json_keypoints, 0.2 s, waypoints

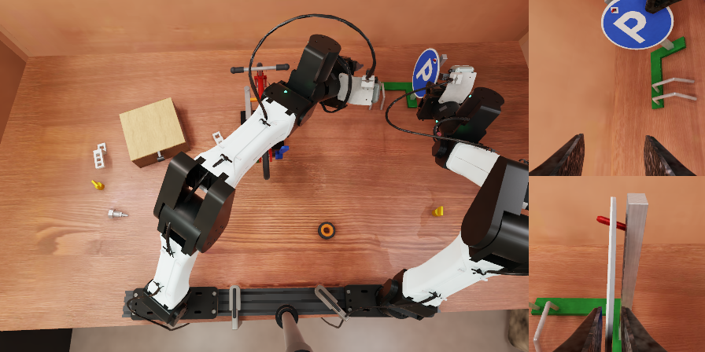R 507 -392 136, 94 -3 -33, -3 -100 0, 14. L 484 -176 220, 51 -75 -41, -64 -2 -77, 39. Camera 60 23 786, 32 2 -95, -1 -100 -2
{"right": {"points": [394.1, -388.5, 176.3, 507.6, -374.5, 136.3, 506.7, -408.7, 136.2]}, "left": {"points": [422.3, -86.1, 269.7, 464.7, -176.9, 197.3, 502.8, -176.0, 242.7]}}

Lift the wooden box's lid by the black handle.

{"right": {"points": [383.2, -386.6, 179.7, 496.6, -372.1, 139.6, 495.7, -406.5, 139.3]}, "left": {"points": [378.5, -14.4, 327.6, 437.3, -95.9, 255.4, 480.2, -75.3, 292.2]}}
